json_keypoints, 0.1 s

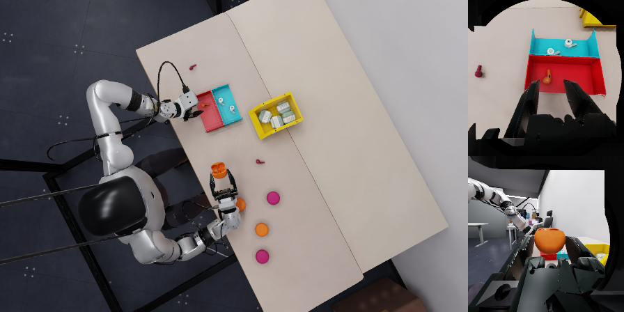R 257 -24 153, 16 95 25, 99 -17 2, 49. L 281 238 49, 71 1 -70, 2 -100 0, 40. Camera 290 -60 1077, 3 8 -100, 92 -40 0
{"right": {"points": [238.3, -139.0, 122.4, 223.2, -18.6, 152.0, 291.2, -30.3, 153.7]}, "left": {"points": [195.6, 236.6, 133.1, 281.7, 208.5, 48.9, 280.7, 268.3, 49.1]}}

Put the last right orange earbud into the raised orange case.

{"right": {"points": [238.3, -139.0, 122.4, 244.5, -22.3, 152.5, 269.8, -26.7, 153.1]}, "left": {"points": [193.1, 236.7, 130.2, 277.7, 208.7, 44.4, 276.5, 268.3, 44.6]}}
